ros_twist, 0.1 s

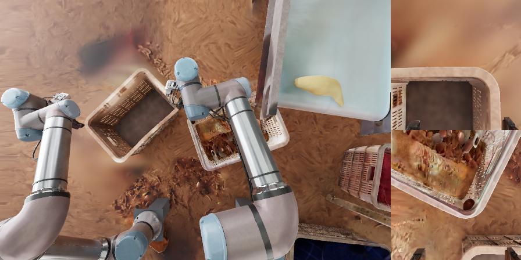R 647 38 470, -6 6 -100, -69 72 9, 87. L 573 644 427, -11 -3 -99, 72 69 -10, 88. Camera 421 -38 1290, 10 6 -99, -2 -100 -6

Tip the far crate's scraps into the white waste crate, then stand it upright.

right_twist: {linear: {x: -0.012, y: -0.025, z: 0.019}, angular: {x: 0.00, y: 0.00, z: 0.00}}
right_gripper: {position: 0.088}
left_twist: {linear: {x: -0.010, y: -0.008, z: 0.006}, angular: {x: 0.00, y: 0.00, z: 0.00}}
left_gripper: {position: 0.088}
